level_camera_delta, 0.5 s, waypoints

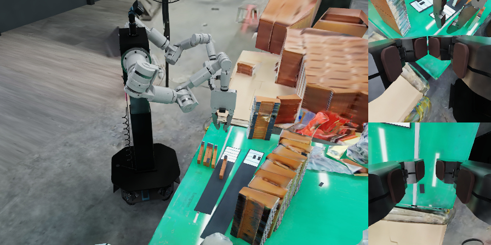R 243 1231 1734, 0 100 -1, -97 0 25, 31. L 260 1121 1902, 22 74 -64, -92 -6 -38, 13. Base. Camera 1313, 0 56 83, 100 0 0

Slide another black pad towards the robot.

R514507525500500500499 L505496511501500500499 B500500500
